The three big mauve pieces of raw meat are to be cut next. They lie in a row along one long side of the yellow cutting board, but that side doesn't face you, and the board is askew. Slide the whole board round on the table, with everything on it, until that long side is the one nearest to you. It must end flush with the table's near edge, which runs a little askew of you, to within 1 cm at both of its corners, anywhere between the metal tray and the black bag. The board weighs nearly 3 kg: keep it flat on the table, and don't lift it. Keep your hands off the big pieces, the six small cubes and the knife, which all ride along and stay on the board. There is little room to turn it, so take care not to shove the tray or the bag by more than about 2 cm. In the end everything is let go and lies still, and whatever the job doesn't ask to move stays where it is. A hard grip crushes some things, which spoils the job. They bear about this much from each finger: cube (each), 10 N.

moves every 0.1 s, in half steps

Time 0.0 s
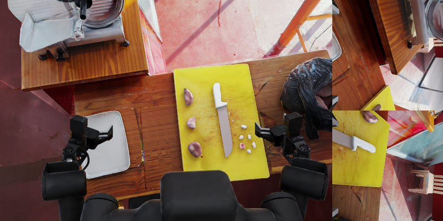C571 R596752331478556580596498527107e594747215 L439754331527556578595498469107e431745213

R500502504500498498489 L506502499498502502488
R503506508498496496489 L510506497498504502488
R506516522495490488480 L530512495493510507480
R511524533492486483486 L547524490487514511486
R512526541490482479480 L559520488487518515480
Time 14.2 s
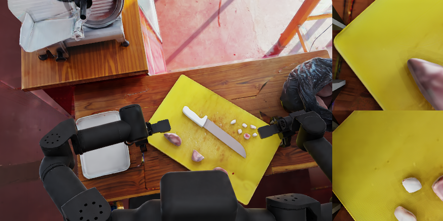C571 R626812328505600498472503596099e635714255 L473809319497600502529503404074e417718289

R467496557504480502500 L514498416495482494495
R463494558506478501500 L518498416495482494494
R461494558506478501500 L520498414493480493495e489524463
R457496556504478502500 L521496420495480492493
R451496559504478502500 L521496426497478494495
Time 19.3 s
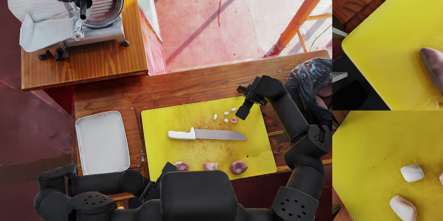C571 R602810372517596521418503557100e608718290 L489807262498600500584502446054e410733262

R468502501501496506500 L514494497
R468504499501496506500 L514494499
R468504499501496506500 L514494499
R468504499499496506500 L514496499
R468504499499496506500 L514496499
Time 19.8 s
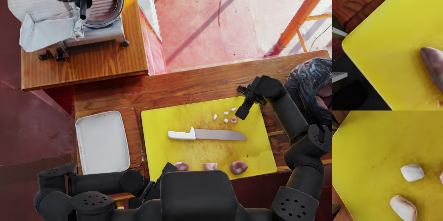C571 R601810372518596521418503557100e608719290 L489807262498600500584502445054e410732262

R470504499501496506500 L514494501
R470504499501496506500 L514494501
R468504499499496506500 L514496501
R470504499499496506500 L514496501
R470504499501496506500 L514496501
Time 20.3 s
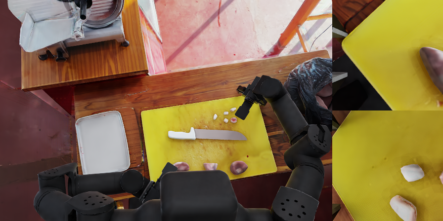C571 R601810372518596521418503557100e608719290 L489807262498600500584502445054e410732262

R470504499501496506500 L514496501
R470504499499496506500 L514494501
R470504499499496508500 L514494501
R470504499501496508500 L514496501
R470504499501496506500 L514496501
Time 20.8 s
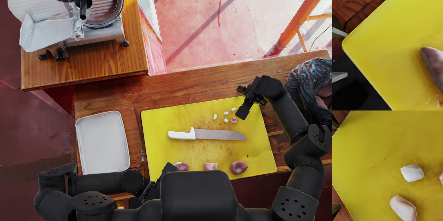C571 R601810372517596521417503556100e608718290 L489807262498600500584502445054e410732262

R470504499501496506500 L514496501
R470504499499496506500 L514496501
R470504499499496506500 L514496501
R470504499501496506500 L514496501
R470504499501496506500 L514496501
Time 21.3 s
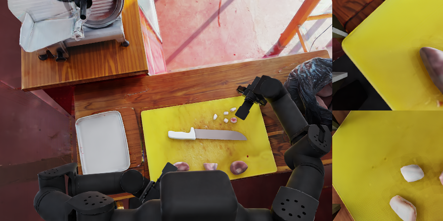C571 R601810372517596521417503556100e608718290 L489807262498600500584502445054e410732262

R470504499501496506500 L514496501
R470504499499496506500 L514494501
R470504499499496506500 L514494501
R476502502499496506500 L508496495500500496514
R484500505501496506500 L503496492500500496510
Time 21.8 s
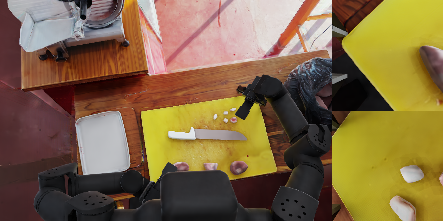C571 R601810372517596521417503556100e608718290 L489807262499600500584501446058e410732262

R497492512 L493492489500502496517
R510484517 L480492484500500500511
R511456513500500502504 L485466487500500502519
R507434505500502500505 L493440493498500500514e485478513
R500416502502500502506 L487422511500500498520e476462522
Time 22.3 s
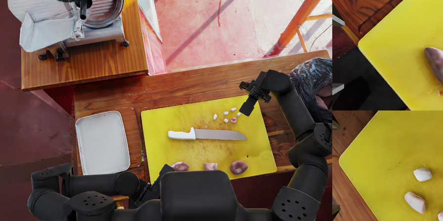C571 R602801373514597520416501555102e611715290 L487797259500600499584499445086e406728262

R497412494 L472416523502502500514
R501418486 L461420534502500500517
R500424480 L454424544504500500511
R501446486 L463448538504500502507
R499470492 L478470524
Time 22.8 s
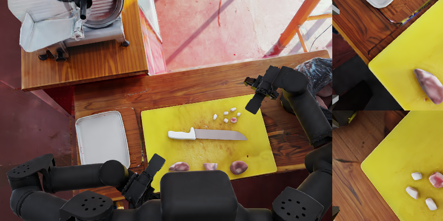C571 R602783369514597521416500554104e621711284 L478780266500600499584499445106e397715264

R498488496 L489486511e491474511
R500494500 L496496504e495482511
hold
hold
hold
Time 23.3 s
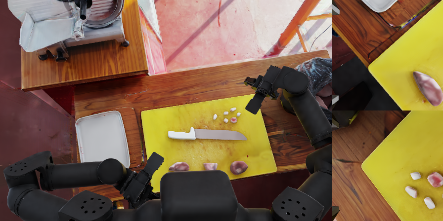C571 R602782369514597521416500554104e622711283 L477779267500600500584500445106e396712266

hold
hold
hold
hold
hold
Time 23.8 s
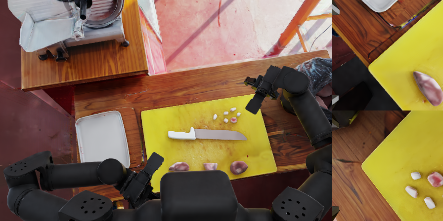C571 R602782369514597521416500555104e622711283 L477779267500600500584500445106e396712266

hold
hold
hold
hold
hold
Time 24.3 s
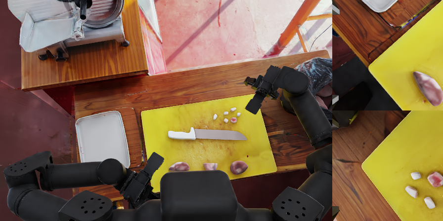C571 R602782369514597521416500555104e622711283 L477779267500600500584500445106e396712266

done
